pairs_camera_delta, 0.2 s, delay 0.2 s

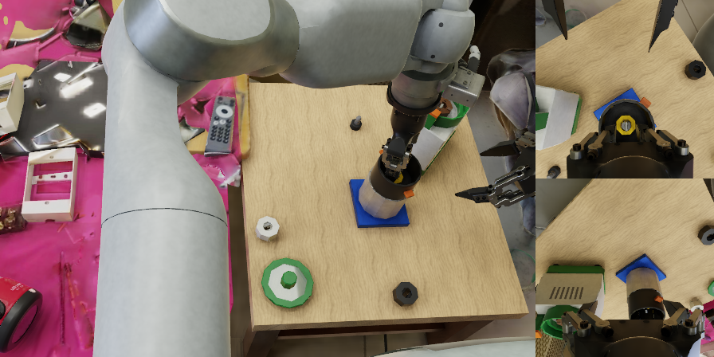R 308 -7 891, -58 10 81, -57 66 -49, 92. L 202 -8 940, 2 57 82, -42 75 -51, 27. Camera 869, 14 -51 -85

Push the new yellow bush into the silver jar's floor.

R: grip=+1 | L: position x=-1 y=+1 z=+1 rotation rx=+0.5 ry=-0.1 rz=+0.2 grip=+15
